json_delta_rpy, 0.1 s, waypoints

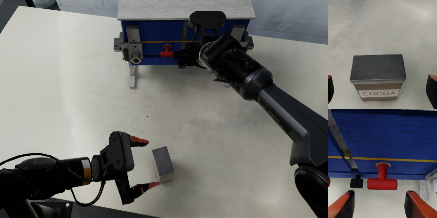R 458 -45 196, 66 11 -74, 16 -99 0, 58. L 162 55 121, 35 -77 -54, -92 -40 -2, 99. Camera 6 -3 704, 47 6 -88, 14 -99 1

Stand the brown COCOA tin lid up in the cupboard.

{"right": {"position": {"x": 0.5, "y": -0.5, "z": -0.1}, "rotation": {"roll": -0.1, "pitch": 0.0, "yaw": 0.2}}, "left": {"position": {"x": 1.4, "y": -1.8, "z": -0.5}, "rotation": {"roll": -0.2, "pitch": -0.4, "yaw": 0.1}, "grip": 1.00}}
